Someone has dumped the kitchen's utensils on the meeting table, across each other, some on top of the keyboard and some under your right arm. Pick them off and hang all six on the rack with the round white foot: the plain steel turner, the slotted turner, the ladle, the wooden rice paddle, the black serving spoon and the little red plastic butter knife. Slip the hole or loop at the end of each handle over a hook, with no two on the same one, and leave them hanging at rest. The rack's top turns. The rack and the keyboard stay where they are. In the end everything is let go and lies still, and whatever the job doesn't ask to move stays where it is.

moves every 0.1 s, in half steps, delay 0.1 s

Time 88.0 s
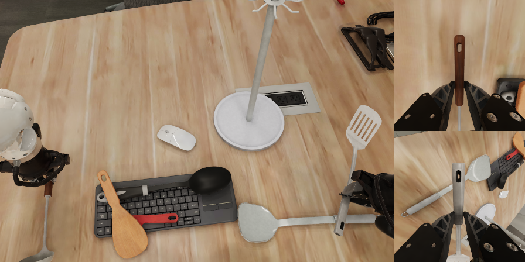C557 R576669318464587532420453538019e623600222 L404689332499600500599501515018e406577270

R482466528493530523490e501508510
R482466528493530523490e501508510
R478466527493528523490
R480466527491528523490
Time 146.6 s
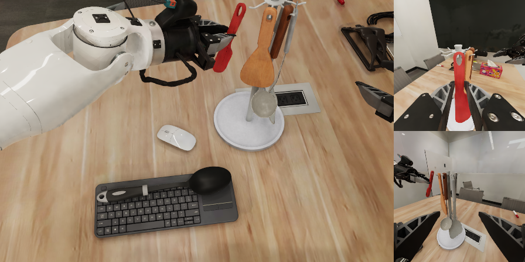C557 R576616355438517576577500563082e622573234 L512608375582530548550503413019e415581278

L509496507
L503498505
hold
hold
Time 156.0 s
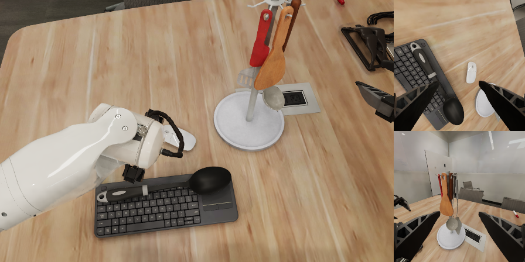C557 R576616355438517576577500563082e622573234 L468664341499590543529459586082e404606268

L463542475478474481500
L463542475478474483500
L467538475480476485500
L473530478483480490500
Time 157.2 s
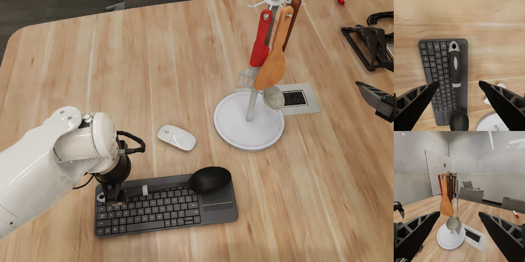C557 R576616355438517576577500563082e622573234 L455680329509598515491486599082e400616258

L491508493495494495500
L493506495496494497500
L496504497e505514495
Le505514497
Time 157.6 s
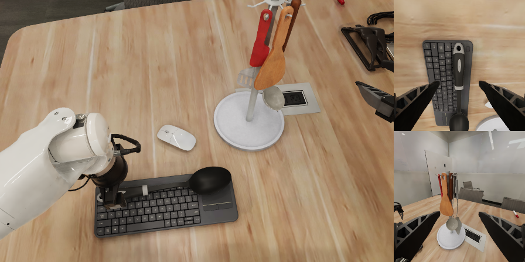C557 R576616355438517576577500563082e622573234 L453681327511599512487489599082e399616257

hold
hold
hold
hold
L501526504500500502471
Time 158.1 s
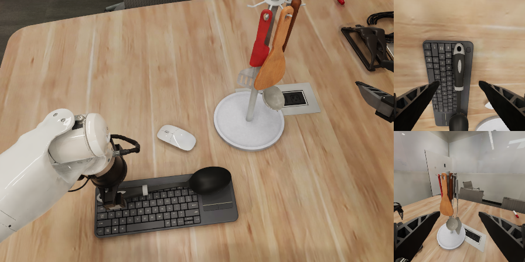C557 R576616355438517576577500563082e622573234 L453681327511599512486489598082e400618257

L501552506499500504471
L502558500499500504484
L500550502
L500536502
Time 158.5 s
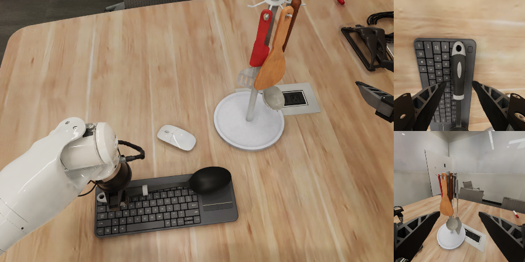C557 R576616355438517576577500563082e622573234 L454690328509599513486489598053e402622257

L500528500e511522493
L500514500500500500460e509518495
L500504498498500498460
L498498502500500500461
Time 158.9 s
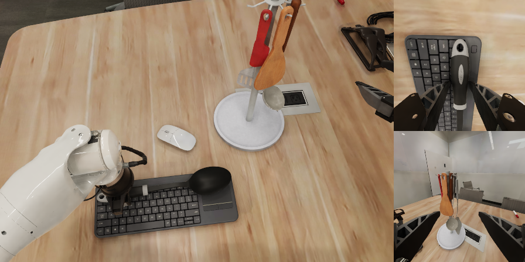C557 R576616355438517576577500563082e622573234 L454695328509599512486489598034e404625256

L500500500500500500471
L500500500500500500471
L500500500500500500471
L500480500
L500462502
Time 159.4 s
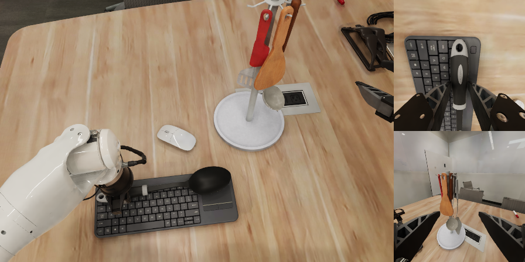C557 R576616355438517576577500563082e622573234 L454694328509599512487490599030e404625257

L501440504
L502430502
L501456504
L499486504
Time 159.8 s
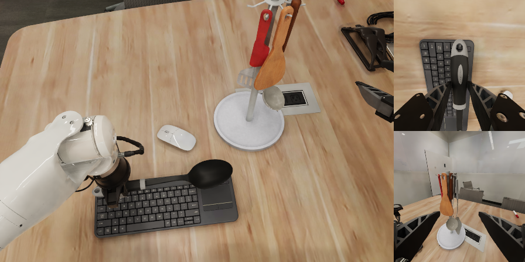C557 R576616355438517576577500563082e622573234 L454684328509599512487489599030e402621258

hold
hold
L503496505504504499490
L509492509506510499490
L516484516510516497490
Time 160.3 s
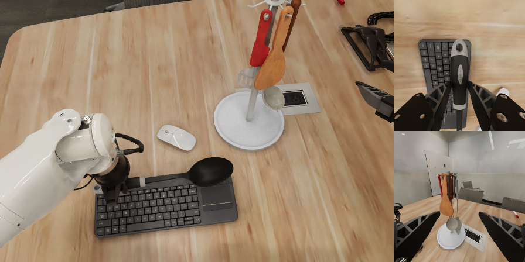C557 R576616355438517576577500563082e622573234 L454683329510599513489488599030e402620258

L519478525515520496490
L524472530519524497490
L528470532521528497490
L529466534523530497490
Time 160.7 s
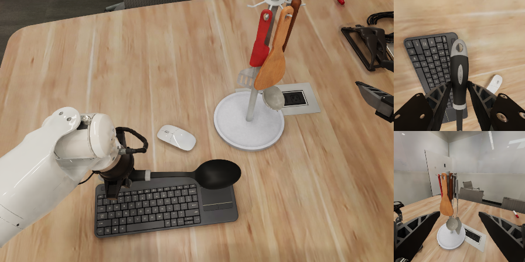C557 R576616355438517576577500563082e622573234 L458679334515596522504477597030e402620258

L527466534523530497490
L527466534522530499490
L527466534522530499490
L527466534522530499490
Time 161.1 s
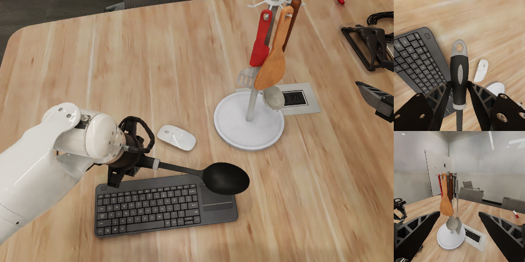C557 R576616355438517576577500563082e622573234 L464672340522592533525462589030e402619259

L525466534522530501490
L524464532522528503490
L524466532522528503490
L526466530522530503490e507504507
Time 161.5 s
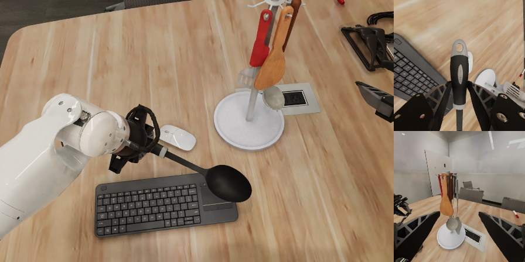C557 R576616355438517576577500563082e622573234 L469665347530586541544449574030e403618260

L524468530522530503490e509504507
L524468528522528503490
L522468527522528505490
L524464528523528505490
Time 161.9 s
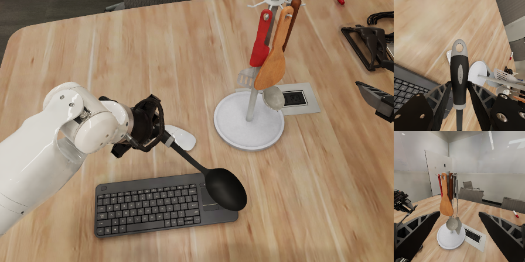C557 R576616355438517576577500563082e622573234 L475659353537580547560441553030e404618262

L522466527523528505490
L523468525522528505490
L523468525522528505490
L523466525523528505490
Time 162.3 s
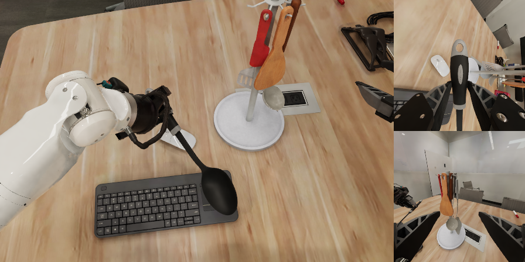C557 R576616355438517576577500563082e622573234 L480652358545573551572436529030e405616264

L521466523523526507490
L521468521523526507490
L523466521523528505490
L521468521523526505490
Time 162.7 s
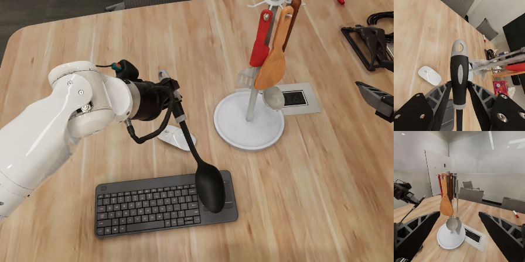C557 R576616355438517576577500563082e622573234 L485645363552566553578437502030e406614266

L521468521523526507490e514500512
L523468519523526507490e514498514
L523464519523526505490
L520466519523526505490
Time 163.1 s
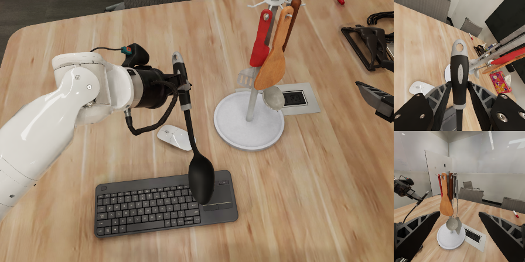C557 R576616355438517576577500563082e622573234 L489638367560560554579444475030e408613269

L522468517523526505490
L520470517523524505490
L522468517525524506490
L520468515525524506490e502462514
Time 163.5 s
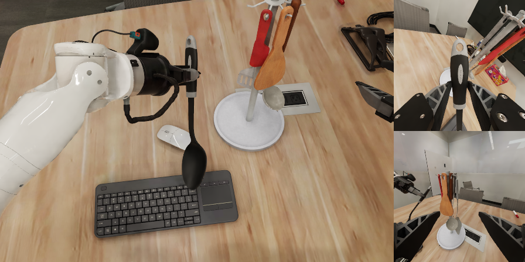C557 R576616355438517576577500563082e622573234 L494631370568552552574454450030e410610272

L520466513525524506490e502458514
L516466516527524506490
L520466515526524504490
L520466513526522504490
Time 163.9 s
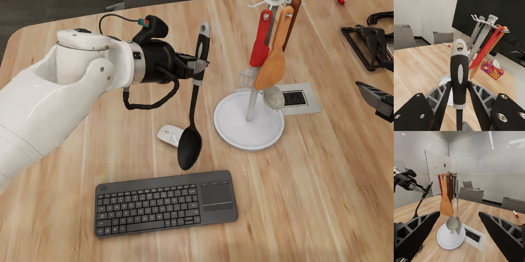C557 R576616355438517576577500563082e622573234 L499624373575545547563469429030e411604275

L518464515528522504490
L518466513528522502490
L519466511528520502490
L521472511526518502490
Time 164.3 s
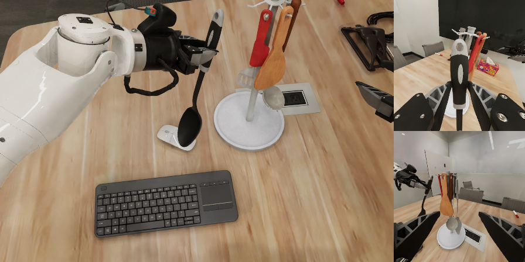C557 R576616355438517576577500563082e622573234 L504617375582537543550486415030e414600278

L525474512524518499490
L521488511514510500490
L513496510
L511498508504502501490
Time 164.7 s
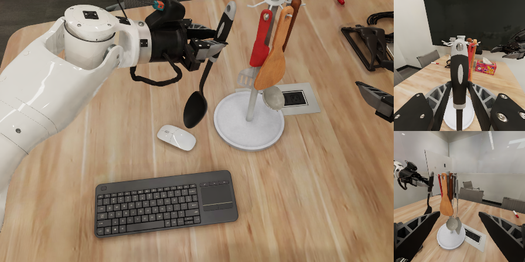C557 R576616355438517576577500563082e622573234 L508614377586532539542498409030e418598280

L511498506
L513500506
L513500506504502501490
L507498505
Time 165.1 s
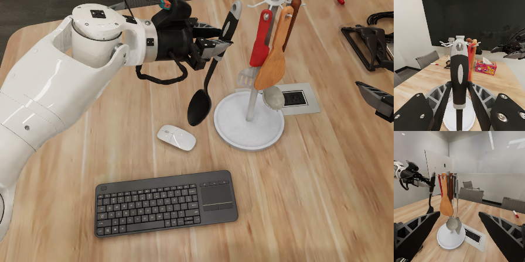C557 R576616355438517576577500563082e622573234 L511614378587532538541500409030e420598281

hold
hold
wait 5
L504498501
L506494501498500502490
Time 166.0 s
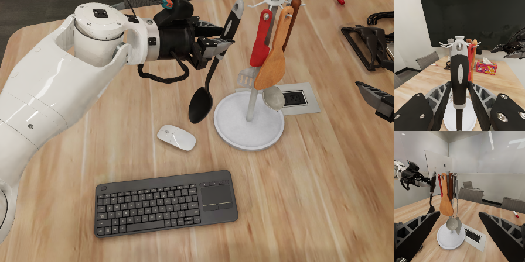C557 R576616355438517576577500563082e622573234 L512614378587531538540501408030e421598282

L510498503
L511502506
L508504503
L506504503
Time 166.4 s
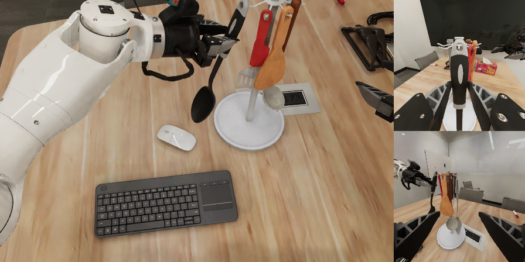C557 R576616355438517576577500563082e622573234 L514613379587532538540501408030e423597283

L507506505
L509508505
L511510506
L508508503
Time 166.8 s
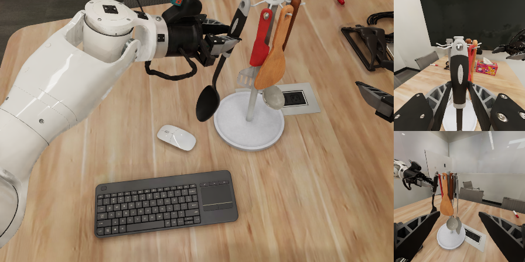C557 R576616355438517576577500563082e622573234 L515614380587532538540501408030e424598284

L502506500
L498504502
hold
hold
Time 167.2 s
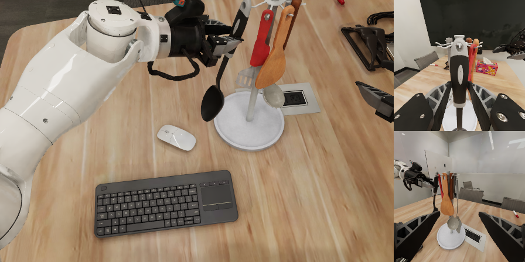C557 R576616355438517576577500563082e622573234 L516614380587532538540501408030e425598284

hold
hold
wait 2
L497500495499498504490
L491500493497494510490
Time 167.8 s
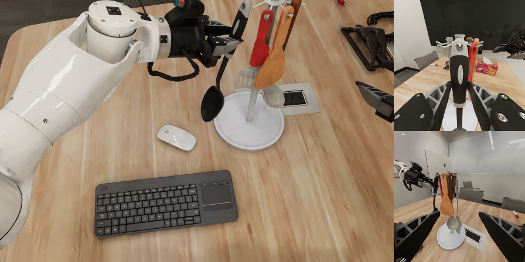C557 R576616355438517576577500563082e622573234 L516615380586533538540500409030e425598284

L493496493497494508490
L503498496
L508502499
L510502501
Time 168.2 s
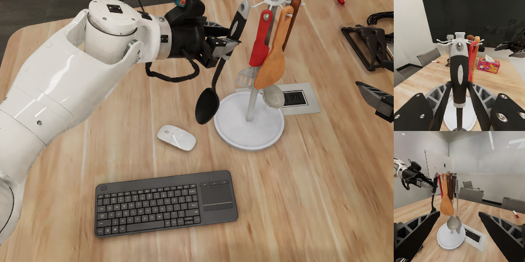C557 R576616355438517576577500563082e622573234 L515615379584537540543501410030e423597283

L508504503
L504504503
L502502502
hold
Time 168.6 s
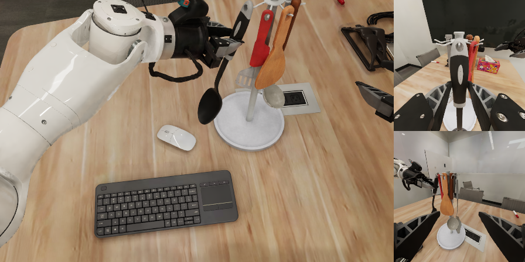C557 R576616355438517576577500563082e622573234 L516615379584536540543501410030e425597284

hold
hold
L504504503
L510508503500496500490
L511510506
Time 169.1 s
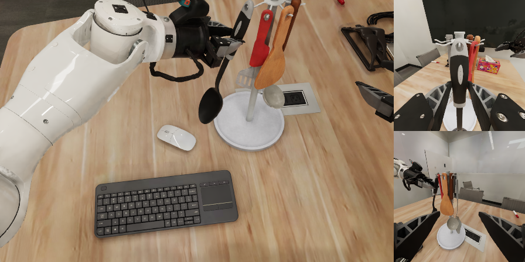C557 R576616355438517576577500563082e622573234 L517615380584536541544501410030e425597284

L514508502
L513506506503500490490
L513502506508500483490
L508504503506500487490
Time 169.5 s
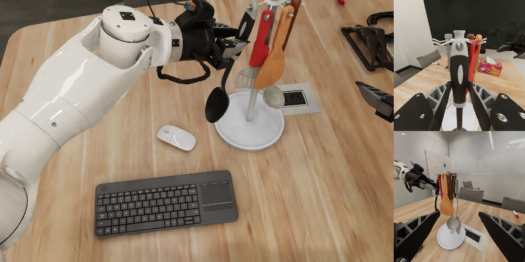C557 R576616355438517576577500563082e622573234 L520617381585532542544501410030e427600284

L508500503506500487490
L509498505509500481490
L507500505506500487490
hold
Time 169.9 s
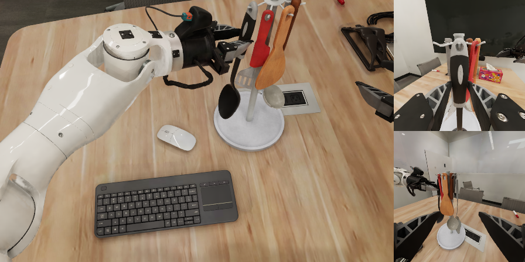C557 R576616355438517576577500563082e622573234 L522617382588520544544501410030e427604284

hold
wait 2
L500498500500500498514
L500500500500500498510
L500500500500500500508
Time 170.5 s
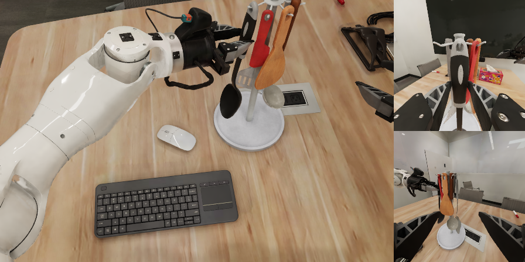C557 R576616355438517576577500563082e622573234 L522617382588518544544501410031e427605284

hold
hold
hold
L485500492
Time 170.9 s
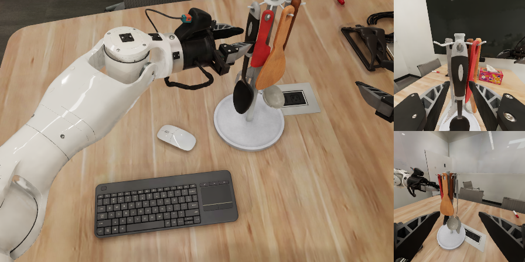C557 R576616355438517576577500563082e622573234 L522617382588518544544501410039e427605283

L470500486
L454500479498500500540
L455500473498500500540
L469500479500500500528
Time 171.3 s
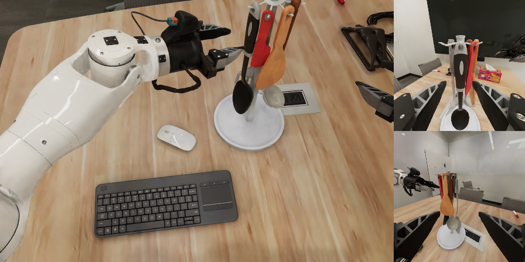C557 R576616355438517576577500563082e622573234 L514617379588519544545501411063e421605281

L476502482500502500509
L474502484
L473500488
L484500488
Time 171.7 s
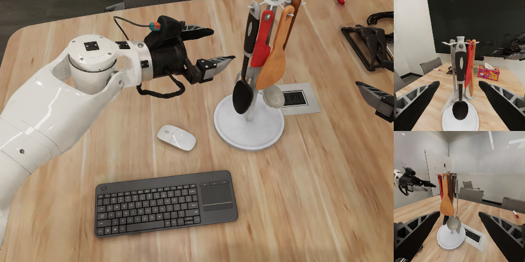C557 R576616355438517576577500563082e622573234 L508617376588519544544501410081e415606277

L485500490
L487502490
L489500492
L489500492
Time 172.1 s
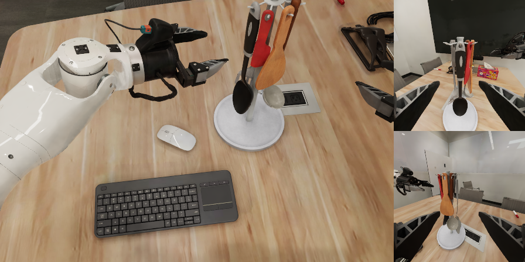C557 R576616355438517576577500563082e622573234 L505617374588519544544501410081e412606275

L489500492e491512491
L491502493e493512491
L497502495
hold
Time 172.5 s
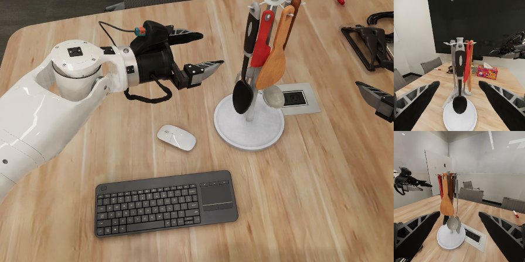C557 R576616355438517576577500563082e622573234 L503617373588519544544501410081e411607274

hold
hold
hold
hold
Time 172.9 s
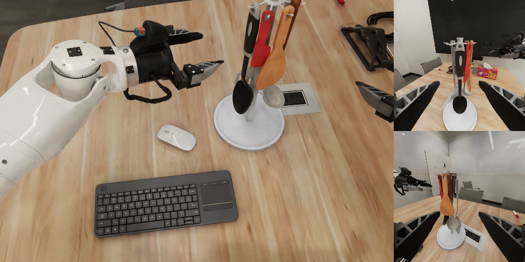C557 R576616355438517576577500563082e622573234 L503616373588519544544501410081e411607273

hold
hold
hold
hold
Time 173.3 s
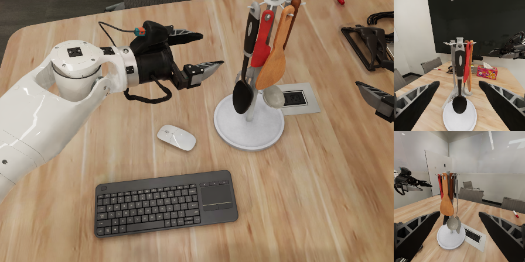C557 R576616355438517576577500563082e622573234 L503617373588519543544501410081e411607273

hold
hold
hold
hold
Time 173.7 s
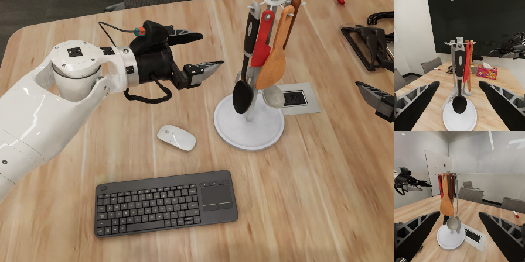C557 R576616355438517576577500563082e622573234 L503617373588519543544501410081e411607273

done
